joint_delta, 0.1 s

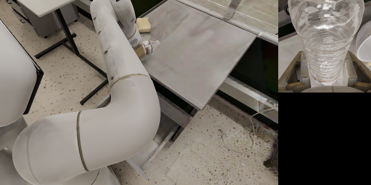R joints 35 4 26 83 -25 81 -102, 561 98 84, 41 1 -91, 27 95 13, 66. Camera 199 -277 577, 36 38 -85, 72 -69 0

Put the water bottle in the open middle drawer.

R534419572624525459498460
